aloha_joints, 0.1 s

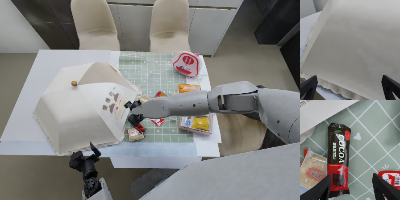R joints -31 -31 75 82 -100 -39 -53, 464 -71 88, 13 1 -99, 22 -97 2, 57. L joints -27 5 1 -97 6 0 -1, 449 260 170, 94 2 -34, 2 -100 0, 89. Torso joints -42. Base. Head -32 64. Camera 181 20 964, 37 -23 -90, -53 -85 0
[-0.470, 0.089, 0.011, -1.689, 0.096, 0.000, -0.023, 0.99, -0.548, -0.546, 1.314, 1.437, -1.743, -0.685, -0.924, 0.63, -0.042, 0.000, 0.000, 0.000, -0.553, 1.122]

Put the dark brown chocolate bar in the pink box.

[-0.470, 0.089, 0.011, -1.689, 0.096, 0.000, -0.023, 0.99, -0.549, -0.518, 1.302, 1.393, -1.743, -0.667, -0.924, 0.64, -0.042, 0.000, 0.000, 0.000, -0.551, 1.123]
